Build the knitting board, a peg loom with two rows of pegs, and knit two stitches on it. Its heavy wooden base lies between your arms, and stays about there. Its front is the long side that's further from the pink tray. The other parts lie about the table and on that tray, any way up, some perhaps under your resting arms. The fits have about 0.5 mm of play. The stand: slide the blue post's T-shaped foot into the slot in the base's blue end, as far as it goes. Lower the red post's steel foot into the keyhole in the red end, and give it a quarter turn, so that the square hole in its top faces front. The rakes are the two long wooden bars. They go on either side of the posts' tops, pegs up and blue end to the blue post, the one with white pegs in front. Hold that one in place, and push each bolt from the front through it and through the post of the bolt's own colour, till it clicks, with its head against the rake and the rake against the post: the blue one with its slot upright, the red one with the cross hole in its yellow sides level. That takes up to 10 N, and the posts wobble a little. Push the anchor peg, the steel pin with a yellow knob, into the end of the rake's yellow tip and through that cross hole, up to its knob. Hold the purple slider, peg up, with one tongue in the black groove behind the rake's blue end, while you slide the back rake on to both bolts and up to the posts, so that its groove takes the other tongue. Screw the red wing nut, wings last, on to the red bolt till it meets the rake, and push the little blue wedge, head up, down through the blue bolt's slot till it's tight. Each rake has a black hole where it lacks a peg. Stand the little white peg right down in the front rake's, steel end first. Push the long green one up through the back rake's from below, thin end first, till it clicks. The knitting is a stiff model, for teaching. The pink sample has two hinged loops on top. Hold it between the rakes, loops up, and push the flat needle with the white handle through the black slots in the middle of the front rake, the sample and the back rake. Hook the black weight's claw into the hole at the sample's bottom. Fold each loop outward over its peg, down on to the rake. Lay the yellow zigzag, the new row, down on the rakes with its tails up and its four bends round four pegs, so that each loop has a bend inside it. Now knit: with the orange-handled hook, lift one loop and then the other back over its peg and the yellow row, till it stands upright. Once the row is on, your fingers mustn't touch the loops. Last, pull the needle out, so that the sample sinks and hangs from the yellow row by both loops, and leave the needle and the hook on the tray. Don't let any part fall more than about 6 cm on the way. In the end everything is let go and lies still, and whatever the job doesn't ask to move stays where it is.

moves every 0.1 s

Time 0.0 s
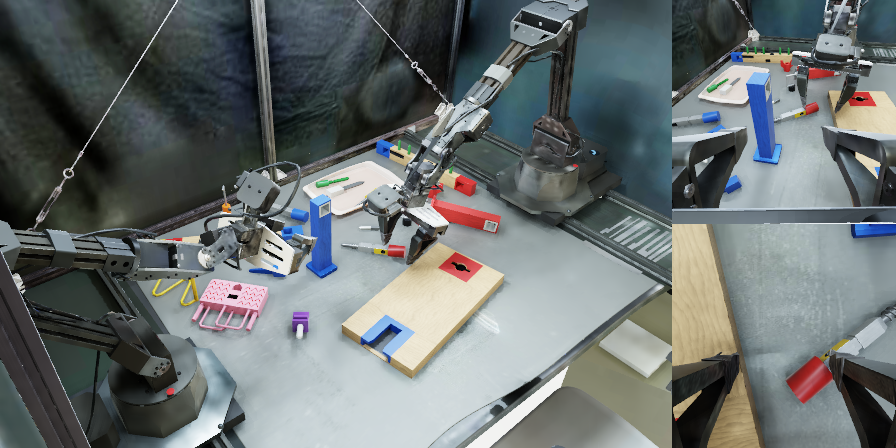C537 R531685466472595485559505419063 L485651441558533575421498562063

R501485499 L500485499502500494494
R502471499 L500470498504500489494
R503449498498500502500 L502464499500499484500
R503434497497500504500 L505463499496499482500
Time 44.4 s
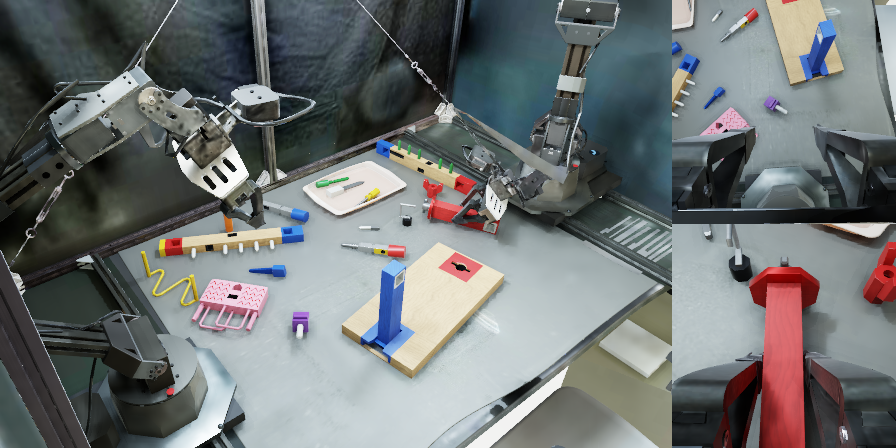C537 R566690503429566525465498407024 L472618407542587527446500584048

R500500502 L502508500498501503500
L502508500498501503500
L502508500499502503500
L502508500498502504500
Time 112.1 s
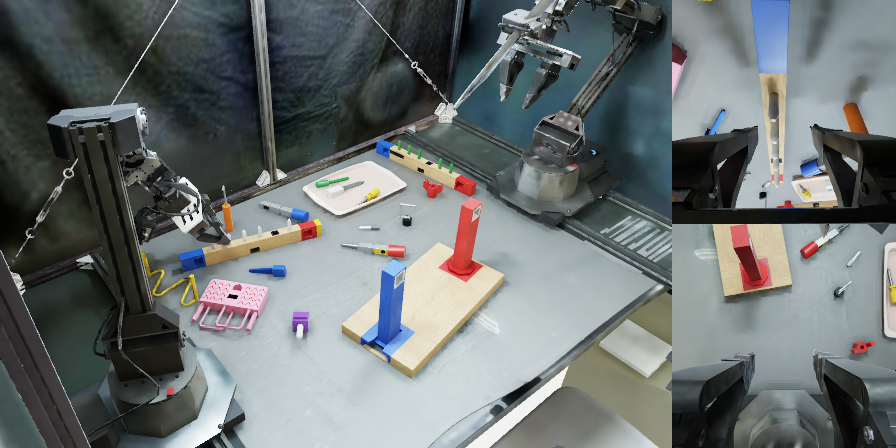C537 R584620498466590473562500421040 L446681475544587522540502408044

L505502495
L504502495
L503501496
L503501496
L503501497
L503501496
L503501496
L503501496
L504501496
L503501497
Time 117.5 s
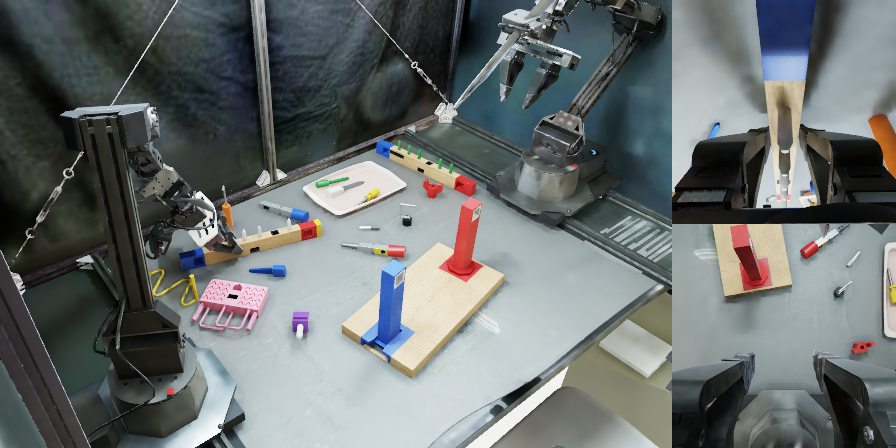C537 R584620498466590473562500421040 L452690476545587520539501408020

L499499502
L499499502
L500499502
L500499502
L499499502
hold
L499499502
L500499502
L500499502
L500499502
L499499502
L499499502
L500499502
L500487501
L500475501
L502457505502501500490
L503443509504503500490
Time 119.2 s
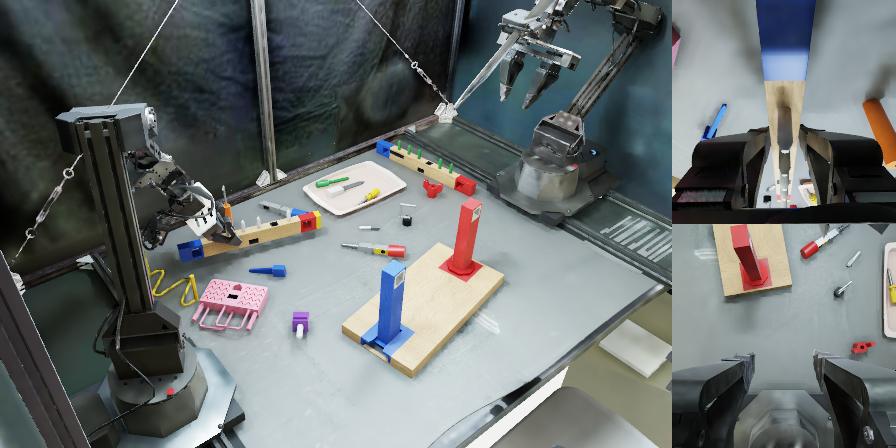C537 R584620498466590473562500421040 L452682476545587518539499408020

L508441510507510501490
L513443510509516503490
L517452508509519504490
L518459506510520504490
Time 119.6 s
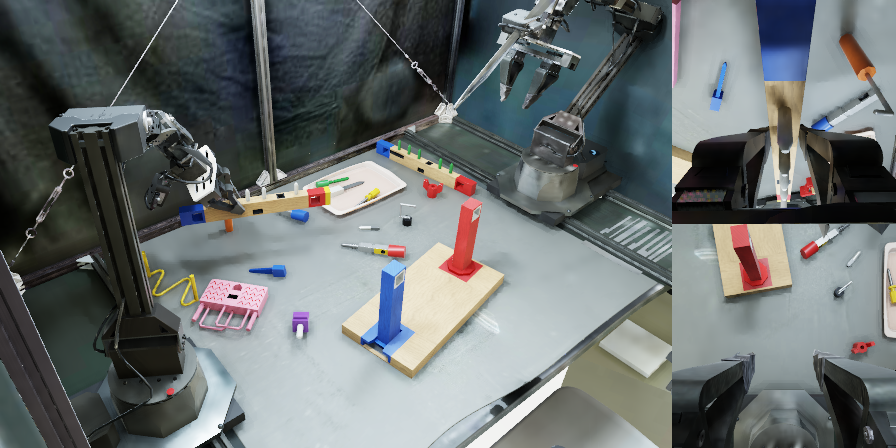C537 R584620498466590473562500421040 L456666478546587517522507403020

L517466504510521505490
L516470503511521505490
L516473503511521505490
L515474503511521505490
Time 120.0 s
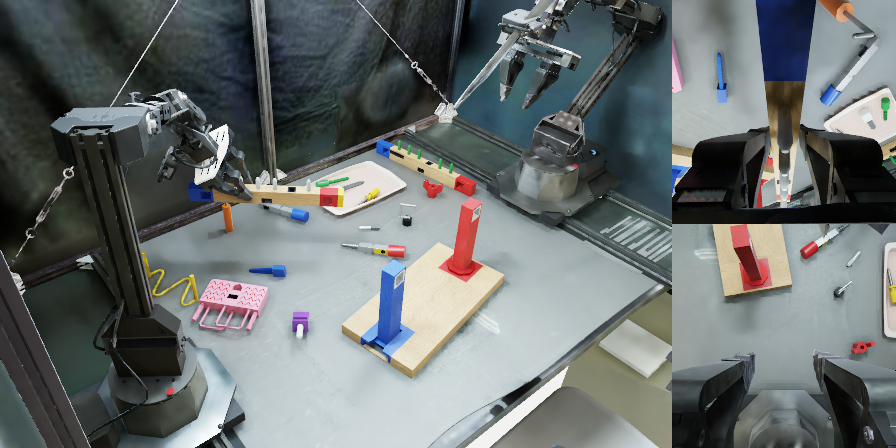C537 R584620498466590473562500421040 L461658479545588514495517402020

L515476502511520505490
L516477501511520505490
L516478501511521505490
L516478500511521505490
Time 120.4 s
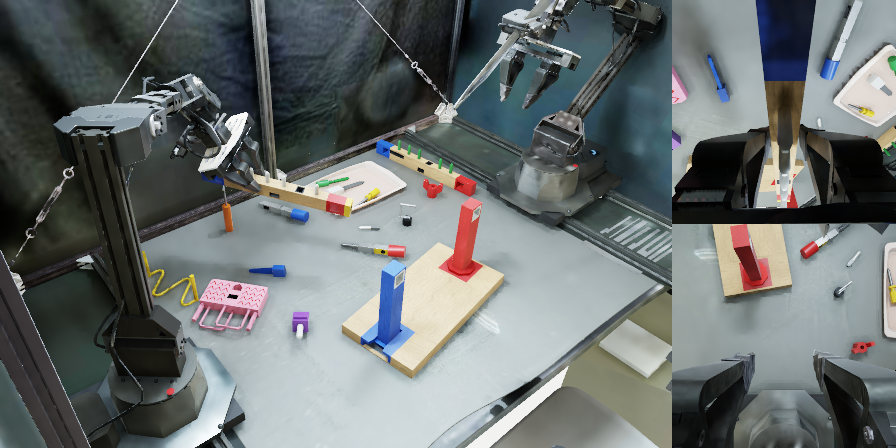C537 R584620498466590473562500421040 L466653478543590511470526408020

L515480500511520505490
L515480500511520505490
L515480500511521505490
L515481499511521505490
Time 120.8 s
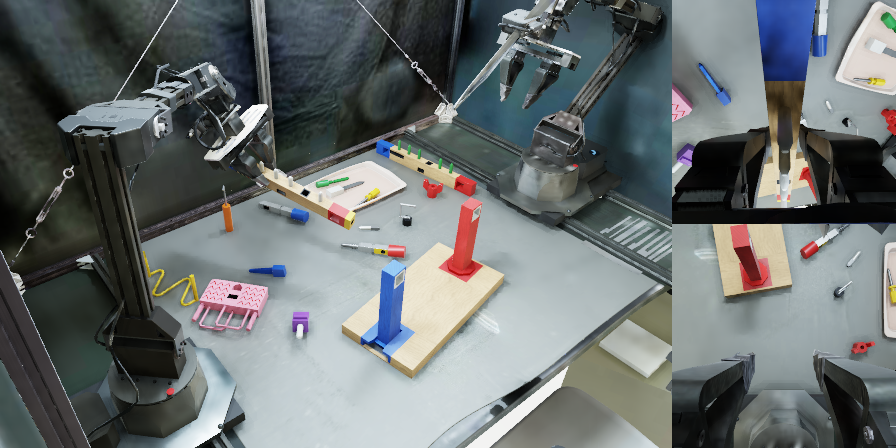C537 R584620498466590473562500421040 L471650477540591510446532422020

L515482499511521504490
L516482499511521504490
L515483500511521504490
L515484499510521504490
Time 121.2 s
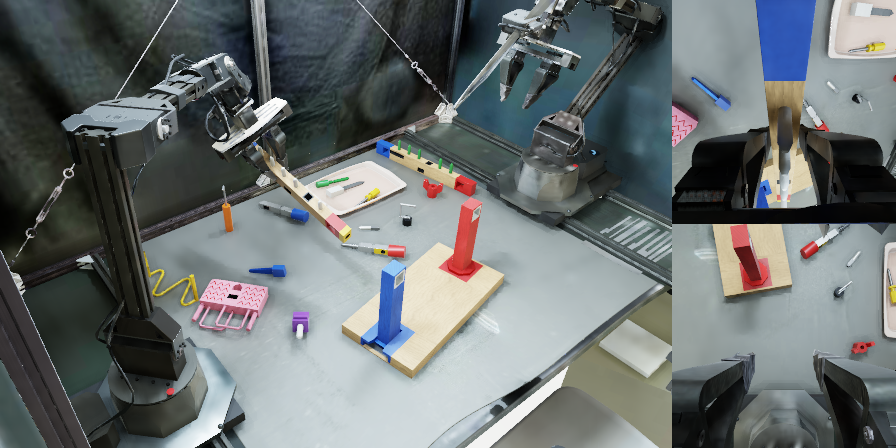C537 R584620498466590473562500421040 L475646476537592509427535442020

L515484499510520504490
L515485499510521505490
L516486498510521505490
L516487499510521504490
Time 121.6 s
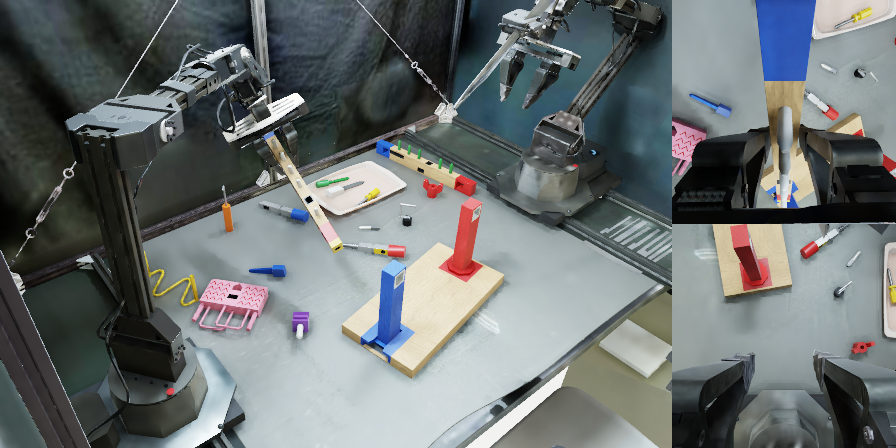C537 R584620498466590473562500421040 L480643475534594509413535466020

L515488498510521504490
L515489499510521504490
L515489499510521504490
L516489498509521504490
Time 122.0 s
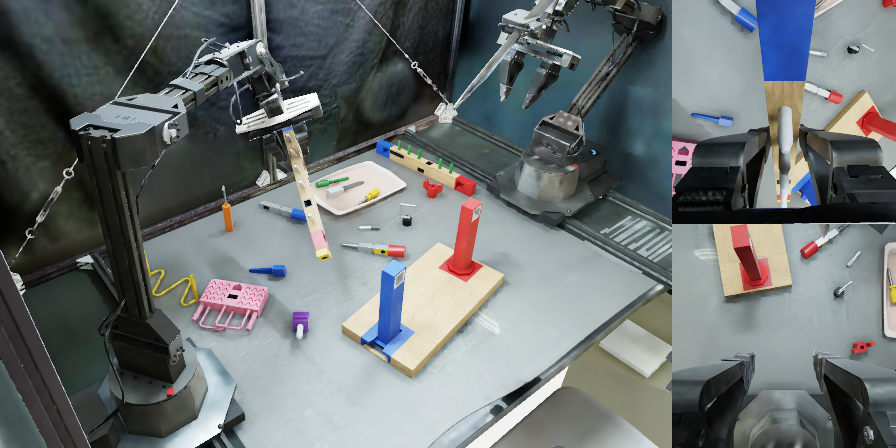C537 R584620498466590473562500421040 L485641474531594509406532493020

L516489498509521504490
L516489498509521504490
L516489498509521504490
L516490498509521504490
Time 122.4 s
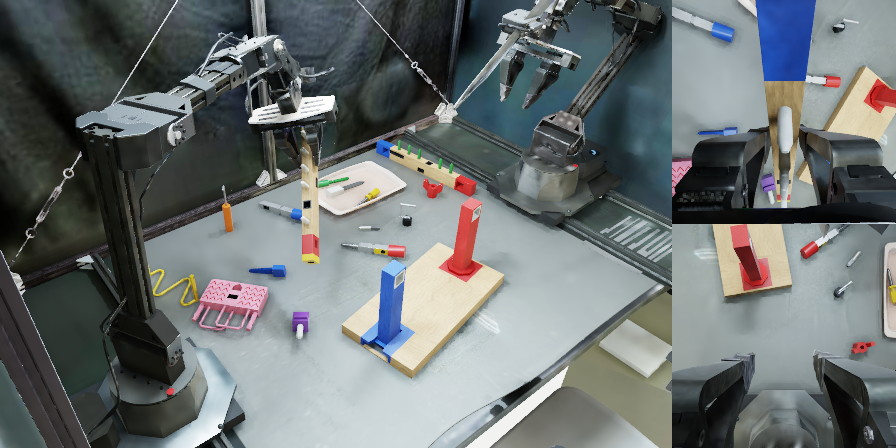C537 R584620498466590473562500421040 L490639473529595510406526520020

L516490497510521503490
L516490497509521503490
L516490498509521503490
L516489498509521504490
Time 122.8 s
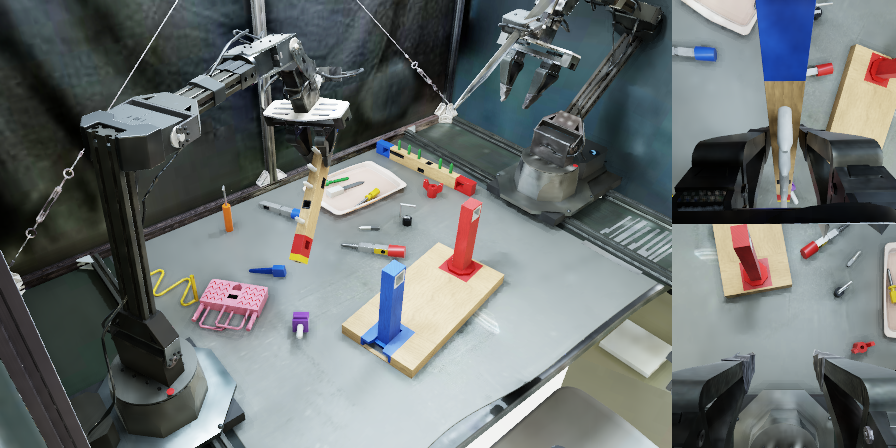C537 R584620498466590473562500421040 L494638471527596511413519546020

L517489497509521504490
L517490496509521503490
L516491496509520503490
L513491498508517502490
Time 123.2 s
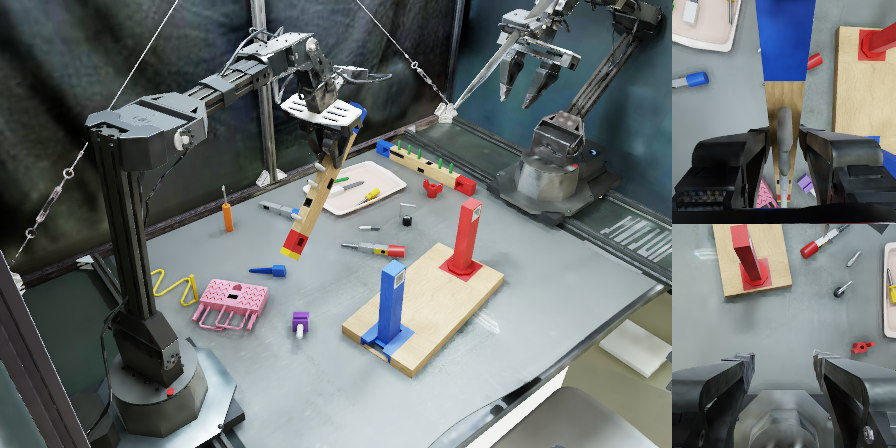C537 R584620498466590473562500421040 L499637469524596512427510568020

L512491499507514501490
L508491501505508500490
L508492500505507501490
L509492500505509501490
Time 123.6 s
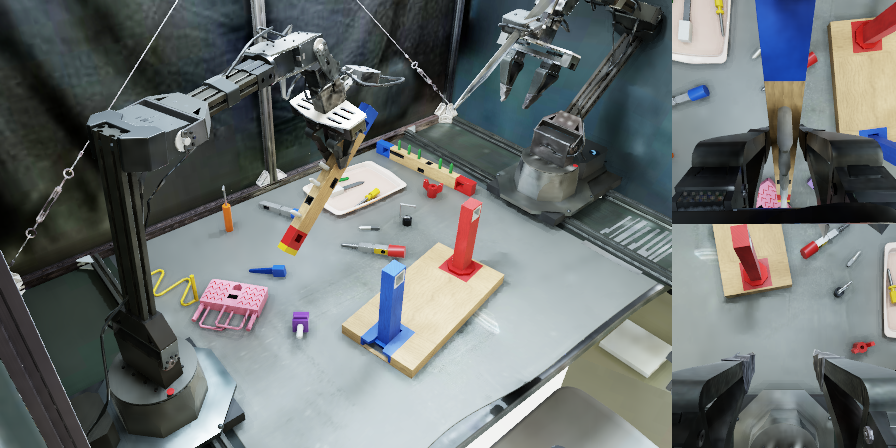C537 R584620498466590473562500421040 L502636468524596513435505576020

L511492499506511501490
L511493498506511501490
L508493500504507500490
L505493501503504499490
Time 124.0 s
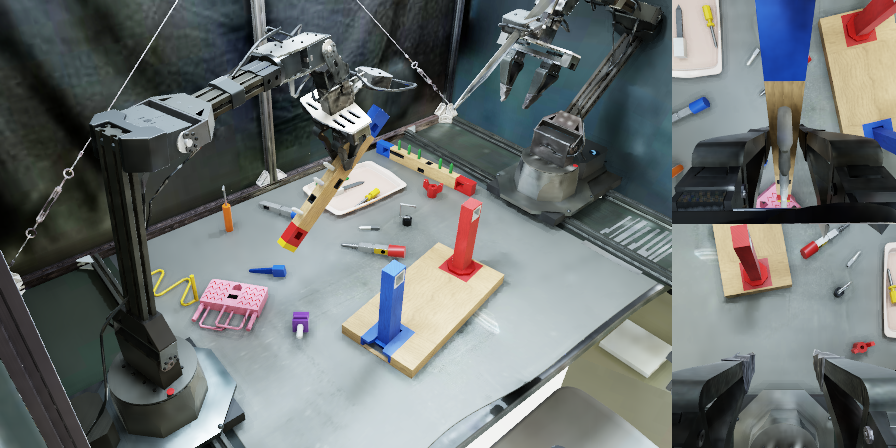C537 R584620498466590473562500421040 L504636467523596514443502582020

L503493502502502499490
L502493502
L502494502
L502494502
L503494502
L503493502503501498490
L502494502
